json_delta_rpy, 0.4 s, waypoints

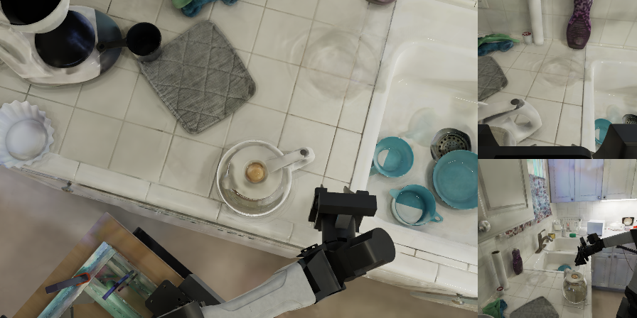R 373 -41 138, 72 54 -44, 60 -80 1, 42. Camera 148 -1 1252, 14 12 -98, 66 -75 0

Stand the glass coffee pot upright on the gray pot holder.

{"arm": {"position": {"x": 12.9, "y": 31.7, "z": -48.9}, "rotation": {"roll": 0.2, "pitch": -11.8, "yaw": 26.8}}}
